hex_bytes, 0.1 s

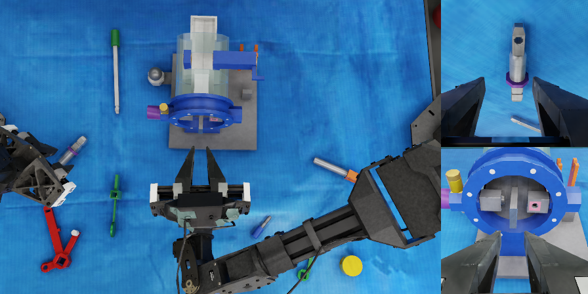R -16 689 136, -2 26 96, 100 1 2, 14. L -268 768 137, 23 94 26, -74 -1 68, 33. Camera 809, 2 98 21, 100 -2 0

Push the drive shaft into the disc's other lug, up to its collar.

800800800800800800C0F7F97FE828800800800694
